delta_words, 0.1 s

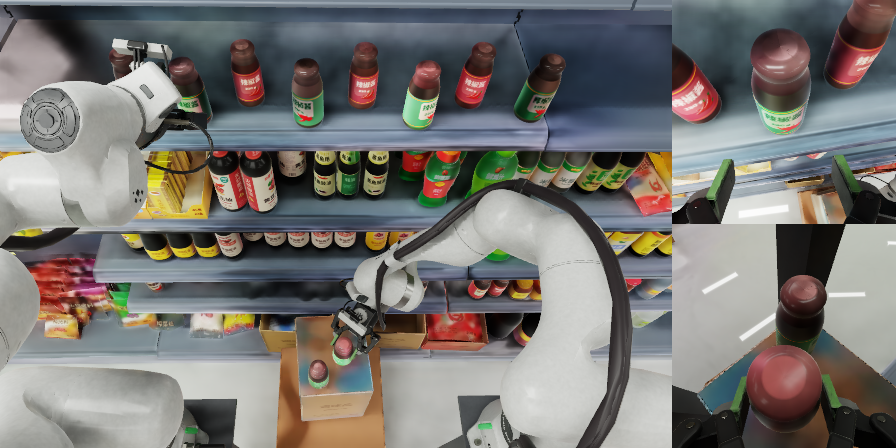R 43 1317 387, -47 67 -58, -79 -2 61, 58. L -277 618 598, 8 71 70, 99 0 -10, 80. Camera 1025, 1 85 52, 100 -2 0

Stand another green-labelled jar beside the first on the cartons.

R left 7 down 8 near 13 tipnear 3 ccw 3 tipleft 1 close 19 L right 0 open 1
